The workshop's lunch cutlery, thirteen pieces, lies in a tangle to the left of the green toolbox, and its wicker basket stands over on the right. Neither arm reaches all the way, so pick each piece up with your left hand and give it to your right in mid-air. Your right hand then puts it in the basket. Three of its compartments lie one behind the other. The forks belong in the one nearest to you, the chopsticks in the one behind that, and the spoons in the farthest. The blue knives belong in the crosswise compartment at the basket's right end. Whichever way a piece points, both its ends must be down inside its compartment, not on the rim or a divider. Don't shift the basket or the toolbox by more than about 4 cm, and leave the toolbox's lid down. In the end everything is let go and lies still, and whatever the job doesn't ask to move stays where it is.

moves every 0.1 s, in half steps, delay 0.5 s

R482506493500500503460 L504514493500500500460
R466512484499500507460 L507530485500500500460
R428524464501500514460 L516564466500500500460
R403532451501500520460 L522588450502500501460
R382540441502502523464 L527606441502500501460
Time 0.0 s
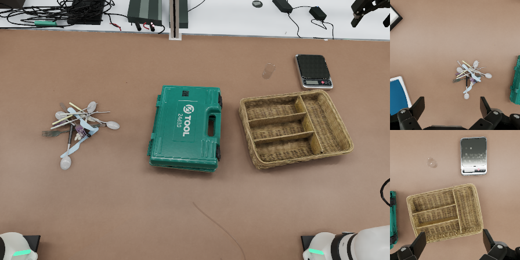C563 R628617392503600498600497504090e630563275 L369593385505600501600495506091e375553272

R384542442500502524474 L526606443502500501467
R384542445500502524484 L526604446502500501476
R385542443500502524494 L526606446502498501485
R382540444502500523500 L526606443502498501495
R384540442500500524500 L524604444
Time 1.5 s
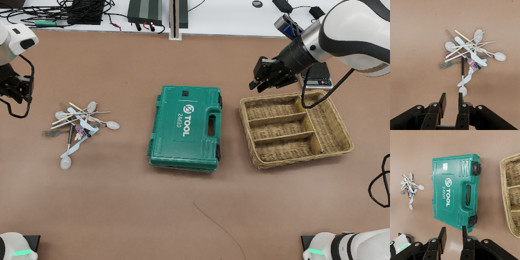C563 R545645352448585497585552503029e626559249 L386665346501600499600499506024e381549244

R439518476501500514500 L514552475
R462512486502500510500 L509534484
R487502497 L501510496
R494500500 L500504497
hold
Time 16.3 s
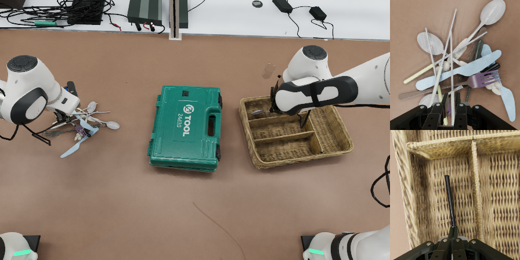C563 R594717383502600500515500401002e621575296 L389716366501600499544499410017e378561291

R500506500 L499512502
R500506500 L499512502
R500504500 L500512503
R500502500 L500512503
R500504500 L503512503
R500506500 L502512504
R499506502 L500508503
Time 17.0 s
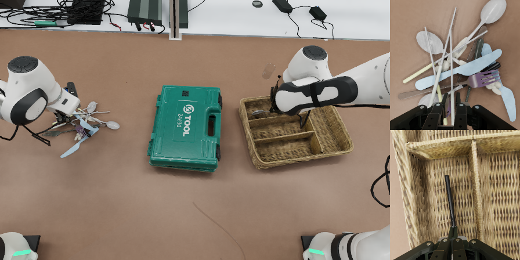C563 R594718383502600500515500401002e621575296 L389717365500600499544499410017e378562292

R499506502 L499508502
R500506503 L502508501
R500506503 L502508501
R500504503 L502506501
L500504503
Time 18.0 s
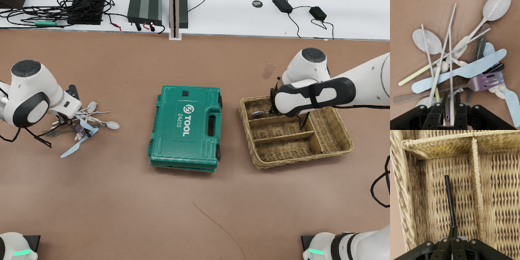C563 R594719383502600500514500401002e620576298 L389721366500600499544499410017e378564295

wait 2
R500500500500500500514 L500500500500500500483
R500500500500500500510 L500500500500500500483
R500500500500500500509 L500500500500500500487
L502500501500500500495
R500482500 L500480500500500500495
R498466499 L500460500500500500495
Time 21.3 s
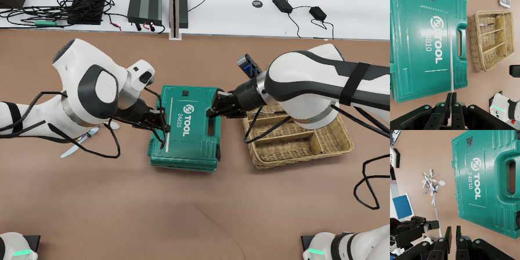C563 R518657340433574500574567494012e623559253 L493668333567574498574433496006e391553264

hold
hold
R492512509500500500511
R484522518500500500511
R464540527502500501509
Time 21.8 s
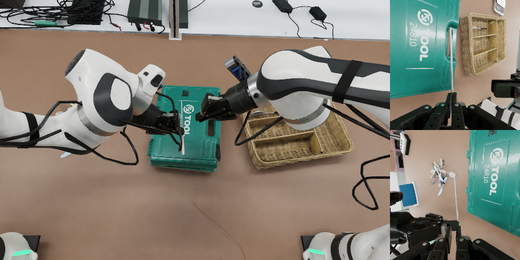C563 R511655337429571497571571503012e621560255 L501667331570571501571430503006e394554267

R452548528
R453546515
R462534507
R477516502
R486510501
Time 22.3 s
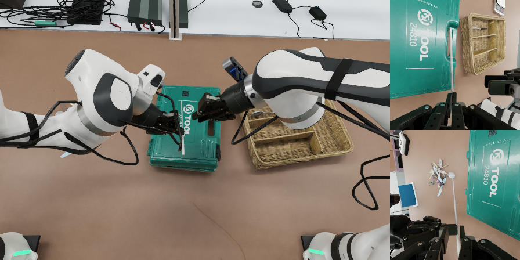C563 R509659339429571497571571503023e619560258 L501667331570571501571430503006e394554267

R493504502
hold
hold
hold
hold
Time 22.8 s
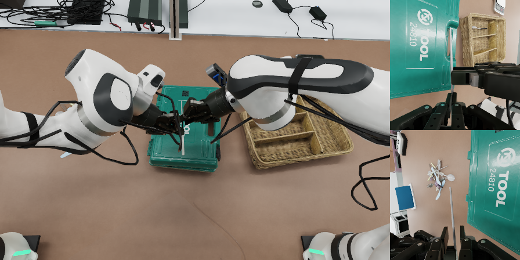C563 R500668341429570497570571503023e612563268 L501667331570571501571430503006e394554267

R500500500500500500477
R500500500500500500477
R500500500500500500479
R499500502500500500490
hold
hold
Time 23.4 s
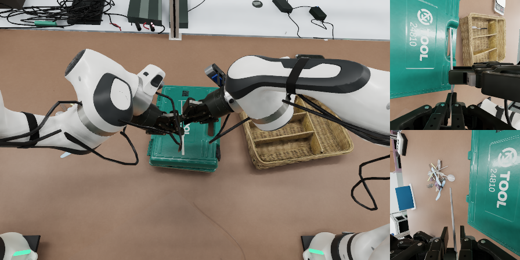C563 R500669341429570498570571503020e611563269 L501667331570571501571430503006e394554267

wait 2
L500500500498500499521
R502500501 L500500500498500499521
L487488500500502500519
L473474501502500501510
R519500503 L435452502502506504500
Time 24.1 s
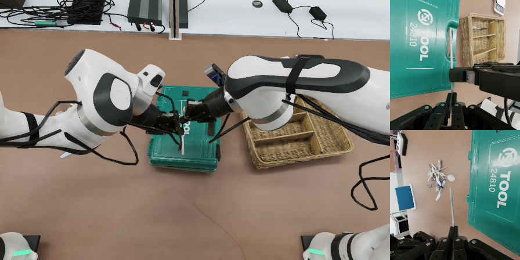C563 R499669341429570498570571503003e611563269 L501667331570571501571430503006e393554267

R534500506 L405442506503512505500
R578500514495514493497 L381470522508524512500
R608498519489526488497 L376508530514534517500
R625504518486538480497 L381538540513538519500
R623506519481544476497 L383536544513538519500
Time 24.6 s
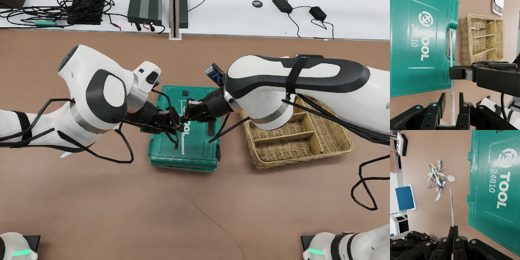C563 R500669342429570498570571503003e613563268 L496662331570571500571430500027e391552261

R622516521481546473497 L381536543513538519500
R622518521481544476497 L383538541514538520500
R625524523481544476497 L383538541516538519500
R624526522481546476497 L383536541516536519500
R619530521481546476497 L383538541513536519500
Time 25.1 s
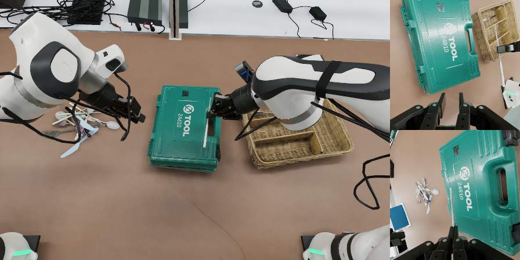C563 R523670348437577506575563480003e619561261 L467662338560580491576440474027e386550252

R618534520481546476497 L381538543513538519500
R618540520481546476497 L381538546516538519500
R616542521481546476497 L380538544516536519500
R614548521481546476497 L381538540516536519500
R611552524480544475497 L383540544516538519500
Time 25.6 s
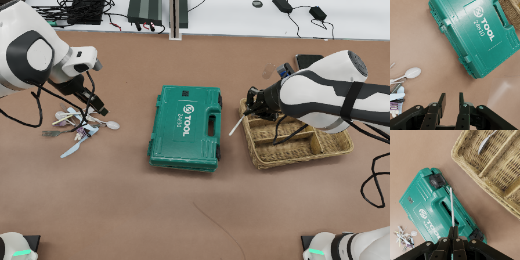C563 R559677355463592514567537435003e624559254 L432673350538591486568462437027e384550257

R597548523483540477497 L381540546516538519500
R585542521484536481497 L380540544516536519500
R555528510490524487497 L394534541514532517500
R534516506494514492497 L406530535513530516500
R511504502498506496497 L439522524509520511500
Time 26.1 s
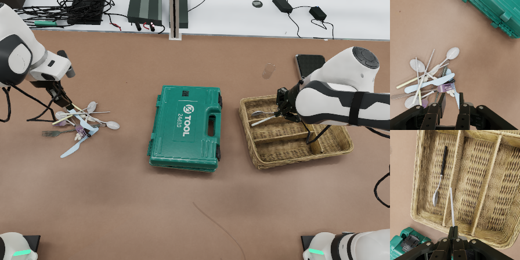C563 R587687360486599509540514410003e625560257 L404681360519598489548481414027e381551262

R506500500 L460514516506510505500
L483506507502506501500
L495502503
hold
hold
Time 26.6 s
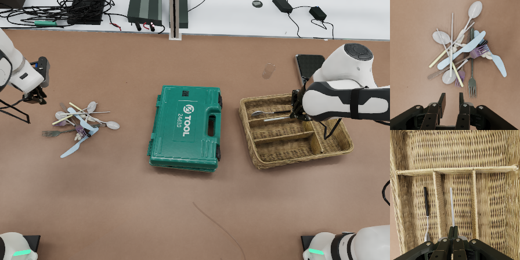C563 R603695364499600500519501402003e626561267 L377690370502600498522498402027e377552269

hold
hold
hold
hold
hold
R498512499 L523510504500500500491
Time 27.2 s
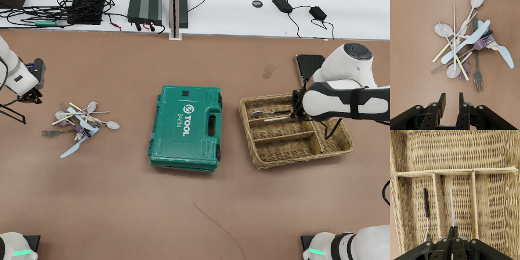C563 R604695364500600500519500402003e626561267 L373691371500600500518500402027e376552271

R498522499 L546518508502500501491
R499542502 L582534515502500501494
R497552503 L599544520
R499556504 L608548522
R500552503 L605546522
R500548503 L599546520
R499546502 L598550521500498503500
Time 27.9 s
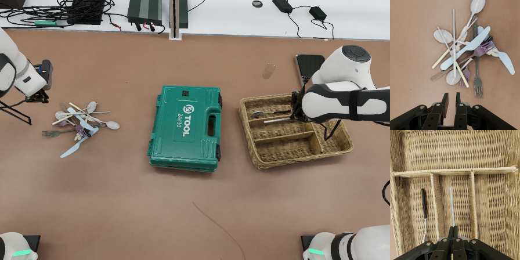C563 R604698363500600500519500402003e626562269 L380694372500600500518500402017e377554274

R499538502 L568566516
R499530502 L539578513
R500518503 L505560507
R497512503 L502536504
R497506503 L503506503
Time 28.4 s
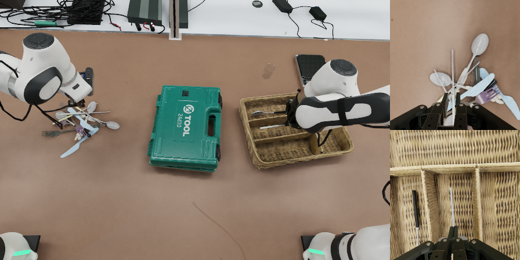C563 R604712363500600500519500402003e627565280 L410707377499600499518500402017e382562290

R497504503 L502498501
hold
hold
hold
hold
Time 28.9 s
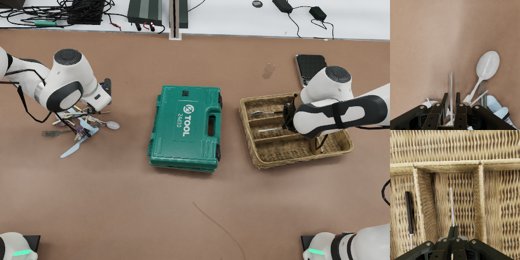C563 R604717363500600500519500402003e627567284 L415720378499600499518499402017e386570301

hold
hold
hold
hold
R500502500 L499504502
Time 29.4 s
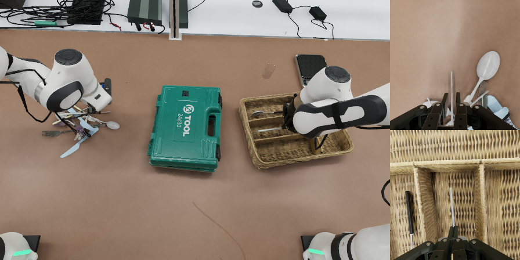C563 R603717364500600500519500402003e627567285 L415720378499600499518500402017e386570301

R500504500 L499512504
R500504500 L499512504
R500504500 L502514504
L500510503
R500504500 L500512503
R500504500 L500512503
R500506500 L500510503
R500504500 L500508503
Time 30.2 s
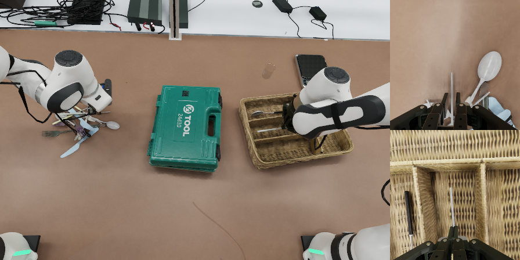C563 R603718364500600500519500402003e627568286 L415722379499600500518500402017e386571302

R500504500 L500506503
L500506503
L500506503
L500504503
hold
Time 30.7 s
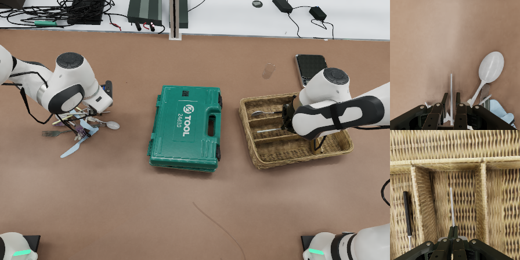C563 R603719364500600500519500402003e627568286 L415724378499600500518500402017e386572304

hold
hold
R500502500500500500514 L500502500500500500483
R502502501500500500510 L500502500500500500483
R502500501500500500509 L500500500500500500487
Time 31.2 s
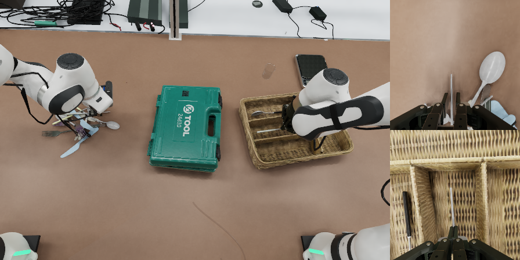C563 R603719364500600500519500402003e627568287 L415725379499600500518500402017e386572304

hold
R500480500 L500482500
R498462499 L500464500
R500414497 L500418497
R500382494 L498388496
R494360492505480510500 L501368493494486492497
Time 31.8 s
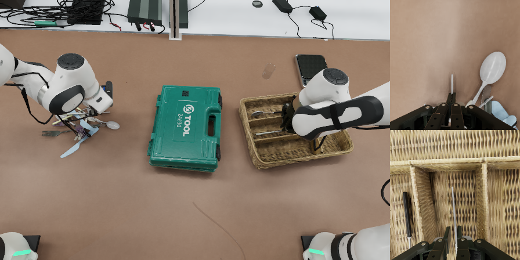C563 R603719364500600500518500402014e627568286 L415725379499600500518500402003e386572303

R487364491513462519500 L506372490489470482497
R460382482515458526500 L533384483485460474497
R436392474516456524500 L555390482484456473497
R395416465516454524500 L593418472482454472497
R386440460516456524500 L610444468484454473497
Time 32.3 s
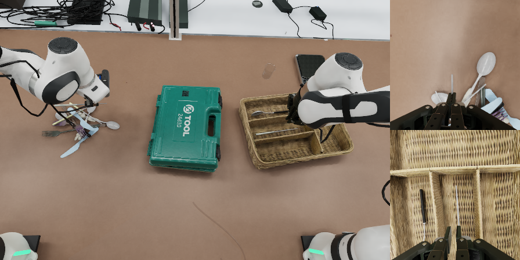C563 R603700365499600502521502402013e626563271 L415707380499600500521500402003e384564294

R378468458516456524500 L621474464485454474497
R374474463519458524500 L625482465487454473497
R372476461519458524500 L625482468487454473497
R372476461519456524500 L624484470487454473498
R374474463518456526500 L625484468487454473497
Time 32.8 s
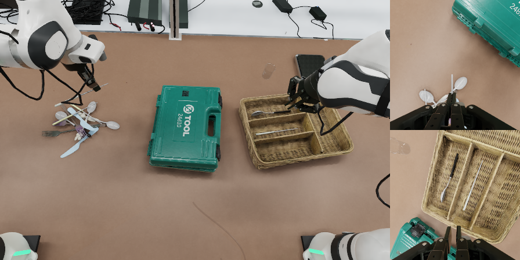C563 R586671359476596512556523420013e626559245 L429679376524597492556480419003e383555278

R373476467516456524500 L625484468487452473498
R370476467517456523500 L622484468487452473498
R370474467517456523500 L624482470488454474498
R384476469514462523500 L611486472488458477498
R399478473511466520500 L599488477490462478498
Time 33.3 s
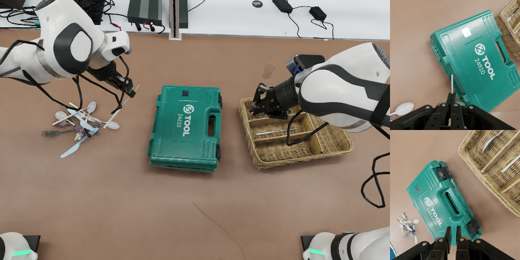C563 R552664348452587512575548455013e629559243 L462674367550587496576454454003e387556278

R433486482510478513500 L564492487493476486498
R458490490506486508500 L541494493497486492498
R485496495505494504500 L514496499498494496498
R494496500
hold
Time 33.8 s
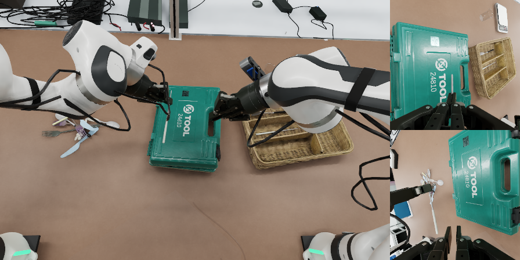C563 R519657339433574501574567493013e625559252 L493669358567574512574433494003e393558279

hold
hold
hold
R489510509500500500513
R480522517502502501513
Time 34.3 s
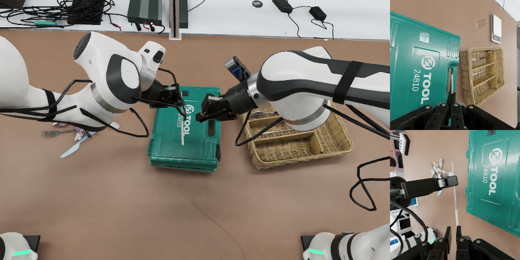C563 R512656337430571497571570503013e622560255 L501668357569570516571429503003e395559281

R461542524504502501511
R451550524
R453544515
R462534510
R479518500
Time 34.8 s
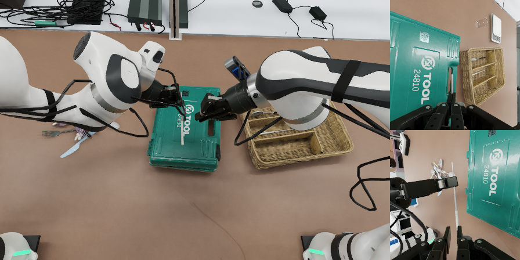C563 R511657338429571497571571503020e621560257 L501668357570570516571429503003e395559281

R483512498
R493504499
hold
hold
hold
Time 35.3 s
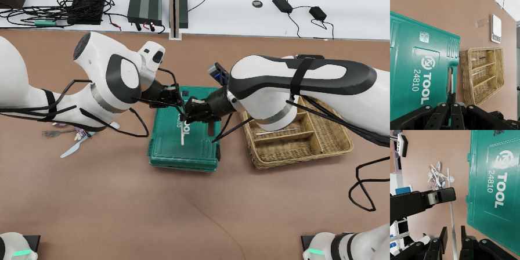C563 R500668341429571499571571503026e612563268 L501668357570570516571429503003e395559281

R500498500503500500474
R500498500503500500474
R500498500500502500477
R501500498500500500487
R502500501500500500494
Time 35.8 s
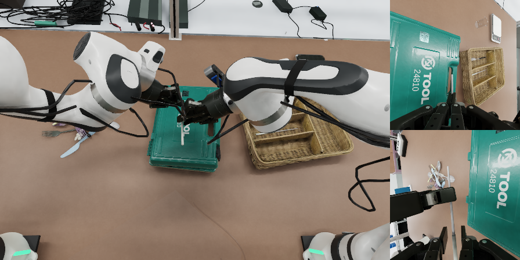C563 R499669341429571499571571503026e611563269 L501668357570570516571429503003e395559281

R502500501500500500494
R502500501500500500494
hold
L500500500500500500523
L500500500500500500523
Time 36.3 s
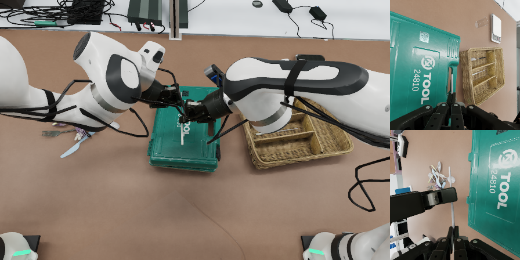C563 R499669341429571500571571504005e611563268 L501668357570570516571429503003e395559281

L487486497500500500520
L474474493500500500511
R514500502 L434452485499506504500
R532500506 L404444483501510508500
R573502516492514493494 L375474492503520518500
R601502521488526487494 L369512498506530524500
R615506520486538480494 L370544510505532525500
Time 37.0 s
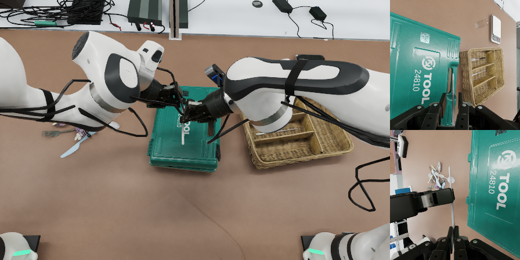C563 R499669342429571500571571504005e611563268 L499667357569570517571429503025e394558279

R611508519483544477494 L372542514505530525500
R609518520481546476494 L373538507506530526500
R611520524480546477494 L373538507506532526500
R613522526480546477494 L370540510508532525500
R611524522481544476494 L370542512506530526500
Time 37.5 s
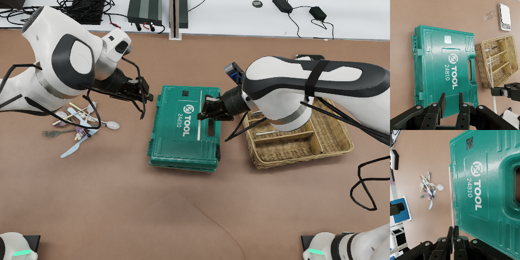C563 R519669346436576506575565485005e618561262 L468663356560580507580442484026e388551262

R608530522481544476494 L370542510506530526500
R606534520481546476494 L373540509506532526500
R607538523481546476494 L370538512508530525500
R605542522481546476494 L370540512508530525500
R601548524480546477494 L370544512508530525500
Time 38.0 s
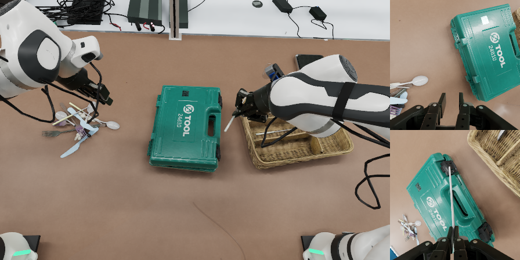C563 R546674352455588514572545446005e624559255 L437673358542591499583461459026e385551261

R597552525480544477494 L372544514506530526500
R584546525481540479494 L385538514508528525500
R574540521484536481494 L399532513507524522500
R548528515490524487494 L433522508504516514500
R529518509494514492494 L458516506502510507500
